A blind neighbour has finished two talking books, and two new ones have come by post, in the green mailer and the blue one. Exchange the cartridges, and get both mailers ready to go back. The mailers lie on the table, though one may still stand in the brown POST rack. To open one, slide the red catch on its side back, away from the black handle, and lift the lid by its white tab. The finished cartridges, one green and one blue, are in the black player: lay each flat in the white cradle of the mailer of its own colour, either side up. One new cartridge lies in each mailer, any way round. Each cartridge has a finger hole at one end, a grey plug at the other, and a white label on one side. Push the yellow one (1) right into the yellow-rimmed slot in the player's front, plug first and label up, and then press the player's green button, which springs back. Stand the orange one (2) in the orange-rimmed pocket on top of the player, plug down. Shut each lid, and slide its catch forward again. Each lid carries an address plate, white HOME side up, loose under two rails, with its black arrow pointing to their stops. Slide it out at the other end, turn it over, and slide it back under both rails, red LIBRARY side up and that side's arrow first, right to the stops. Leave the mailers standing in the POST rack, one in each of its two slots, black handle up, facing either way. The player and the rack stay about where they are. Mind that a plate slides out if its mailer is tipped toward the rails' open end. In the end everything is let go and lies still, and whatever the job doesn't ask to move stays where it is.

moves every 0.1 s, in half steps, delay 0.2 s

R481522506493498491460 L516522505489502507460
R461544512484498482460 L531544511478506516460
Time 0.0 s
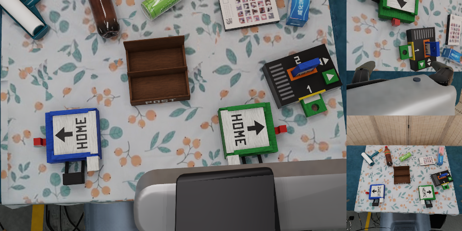C578 R598720286463586536483456588096e621650214 L398721278531581549487452587096e383651200

R463534509487498491464 L529534507483506510464
R465534509487498491481 L527534507483504510481
R461546512484498482494 L531548509476504516494
R461532508487498493500 L529534509483504508500
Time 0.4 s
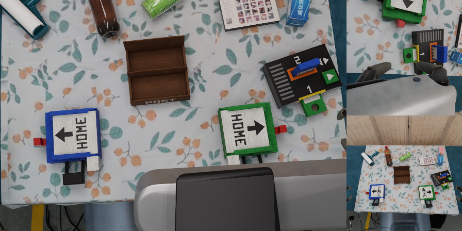C578 R593727288472592528478465591040e621650217 L402727280524589539494461592040e383650203

R465532509487498493500 L527534509483504508500
R461546512484498482500 L531546509476504516500
R461534508489498491500 L531532507483504508500
R463530509488498495500 L529528509485504505500
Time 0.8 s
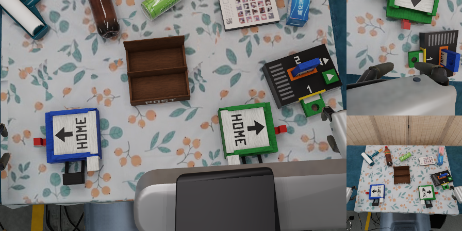C578 R586735290483597518474478594036e620651221 L407736281515596525500474597036e384650209

R469536511487500487500 L525536510483504510500
R459532510487498491500 L533534509483504508500
R474520504492498497500 L522518506489502505500
R482516504494498495500 L518516506492502503500
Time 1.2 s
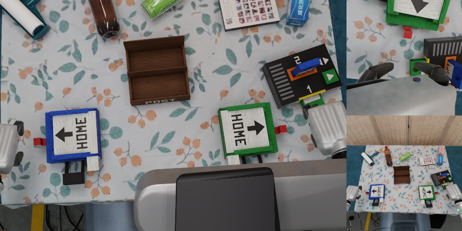C578 R578743292492599508471490595036e617655228 L413743283507599512504488599036e386650216

R484518504493500493500 L516518505491502505500
R478516504494500497500 L518518504492502503500
R482514504496500498500 L516514504494502503500
R488512503496500496500 L512512503494502503500
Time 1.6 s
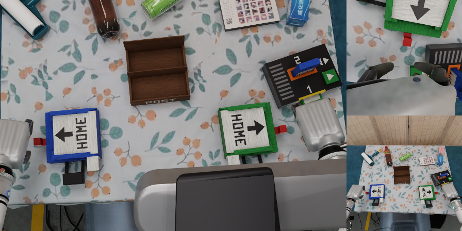C578 R575746293496600504470495595036e616657232 L416747284504600506506494600036e387651221

R488510503496498498500 L512510503494502501500
R487508505496498498500 L512510503496502504500
R487510505496500496500 L512510503496502504500
R490508503 L510508503
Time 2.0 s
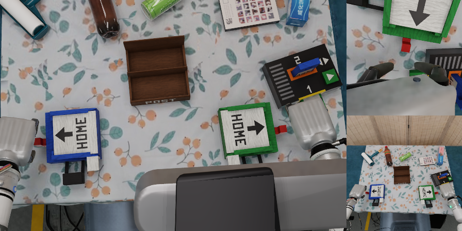C578 R573749294499600502470498595036e614658235 L417749285500600502507498600036e389652224

R492504501 L506504501
hold
hold
hold
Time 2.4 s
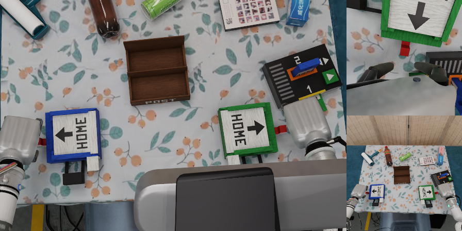C578 R572750294499600500470499595036e613660236 L418750285500600501507499600036e389652226

hold
R492504501 L491504507498502500500
R482508500498500500500 L483506512
R484534498 L483516510
R490558499 L491526505
R498554498 L498546500
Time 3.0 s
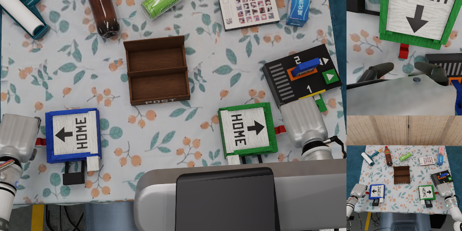C578 R570752294500600500470500595036e612662237 L416751286500600500508500600036e390653226

R498534496 L498558498
R499516508 L500542500
R498510516 L499518506
R495502530 L498504524
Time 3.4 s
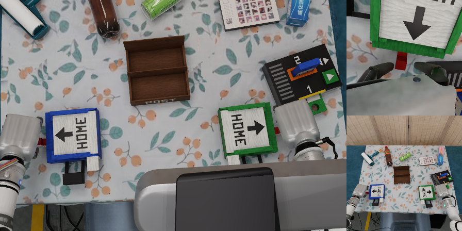C578 R569760295500600500470500595036e610669238 L416759287500600500508500600036e390659226

R493500535 L499502534
R493500533 L498500540
R494500526 L498500538
R495470506 L502468516500502500500
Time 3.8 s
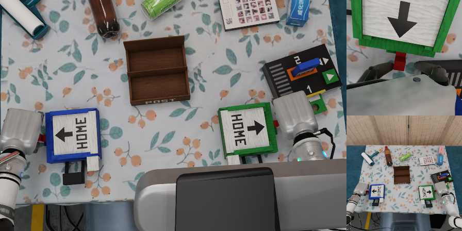C578 R569761301500600500470500595036e609668240 L415761292500600500508500600036e392660228

R495438491 L507436495
R484448480506494503491 L517448486506508499491
R474474473510488505491 L528474483510512497491
R462496454509480509500 L545492468513518495500
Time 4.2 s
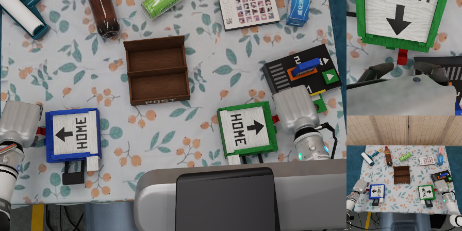C578 R567752302499600502468498595032e610664241 L417752294500600502511498599033e391655229

R453500449511476511500 L556498461515522493500
R462502456509482507500 L548502464511520493500
R464502458511482507500 L545502466513520493500
R454500453513478509500 L552500465516522496500
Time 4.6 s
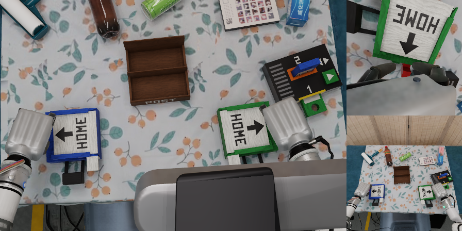C578 R559751294493599508457490589028e612666236 L426751289505599510523490597028e389658225

R462502458509480507500 L547502466511518495500
R462500458511482507500 L547500468511518495500
R456500454515478509500 L551498467515522493500
R460504456509480509500 L547502468513520493500
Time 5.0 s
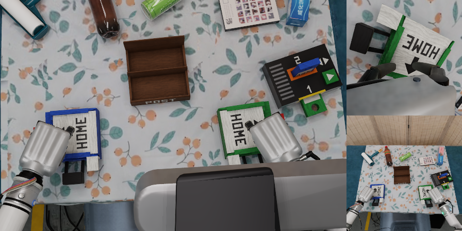C578 R550751286485598515445479581028e612672233 L436751283511598518536479591028e389664221

R464502460509482507500 L543502470513518495500
R462500460511482507500 L547500468513518495500
R464500460509482507500 L545500470511518495500
R476500474506490505500 L526500480506512497500
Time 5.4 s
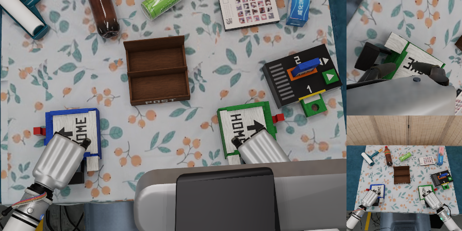C578 R542751278477595521436469570028e611677230 L446750277518595526547469582028e389670219

R482500480506492505500 L520502484506508499500
R482502480506490505500 L522502484506508497500
R484502480504492502500 L522502484504508496500
R485500485504494502500 L515500487504506498500
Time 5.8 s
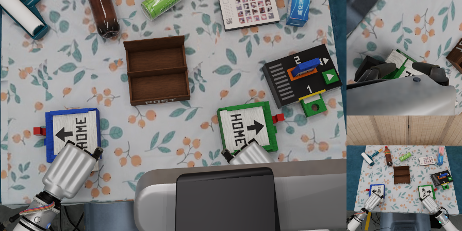C578 R536750272471593524431462562028e609682229 L453750272523593530554462575028e391674218

R489500487504494502500 L513500489504506498500
R491502487502494502500 L511502489502506500500
R491502487502496502500 L511502489502506500500
R489500487502496502500 L513502491502506498500
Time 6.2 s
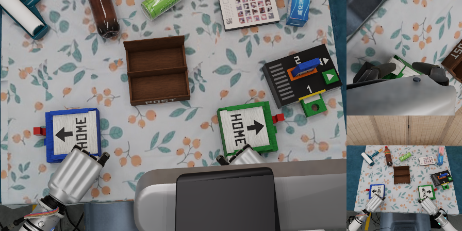C578 R534750270469592525429460558028e608683229 L456750271525591531556460572028e391677217

R491500489502496502500 L511502493
R497502494 L505500494
R500502496 L502500496
R500502496
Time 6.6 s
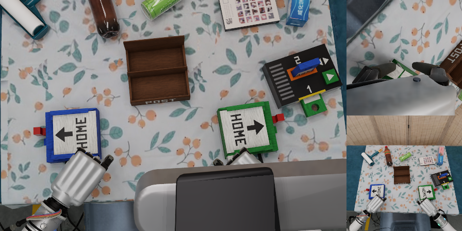C578 R532750268467591526428458556028e607685229 L458750270527591532558458570028e392678218

hold
hold
hold
hold
hold
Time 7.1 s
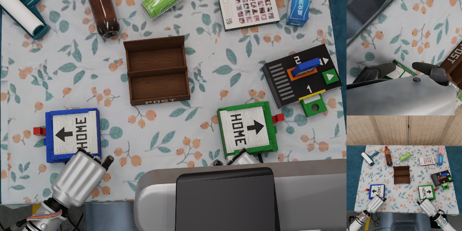C578 R532750268467591526428458556028e607686228 L458750269527591532558458570028e392678217

hold
R500530500500498500500 L498530500502502500500
R502560500500496500500 L496560500
R502550498 L496552498
R502526504 L498528502
R501518508 L495520508
R508514523 L486516519
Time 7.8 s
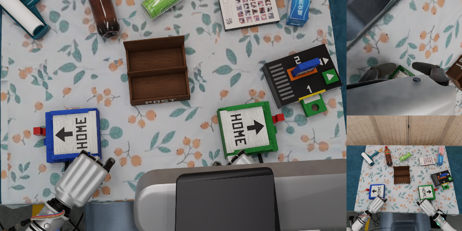C578 R532759268466591525427458554028e603691227 L458759269527591532559458569028e395684217

R511508535 L481510530
R509468535502504498500 L485466533502496500500
R501430528502506498500 L493428527502492500500
R497414532500512502500 L493414533500488498500
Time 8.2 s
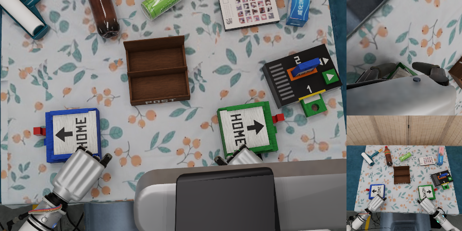C578 R534761272467591525428458555028e602691228 L455761273527591532559458569028e396685218

R498418540500516502500 L490418539500484500500
R499424548498522502500 L487424549500478500500
R501428556498526502500 L487428555500472498500
R498438564496530500500 L484438565498468500500
